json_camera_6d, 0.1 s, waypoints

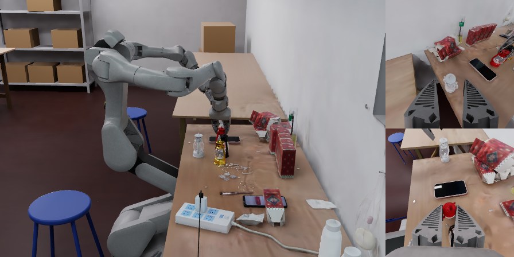R 146 14 2023, 10 68 73, 97 9 -22, 41. L 160 -145 2342, 58 81 -11, -55 29 -78, 84. Camera 804, 0 -94 -34
{"right": {"position": [0.146, 0.014, 2.023], "rotation": [0.211, -0.731, 0.649, 0.972, 0.088, -0.217], "gripper": 0.041}, "left": {"position": [0.160, -0.145, 2.342], "rotation": [0.598, -0.517, -0.613, -0.551, 0.290, -0.782], "gripper": 0.084}}

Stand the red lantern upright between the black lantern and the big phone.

{"right": {"position": [0.149, 0.014, 2.022], "rotation": [0.213, -0.733, 0.646, 0.971, 0.085, -0.224], "gripper": 0.036}, "left": {"position": [0.160, -0.145, 2.343], "rotation": [0.595, -0.526, -0.607, -0.545, 0.291, -0.786], "gripper": 0.084}}
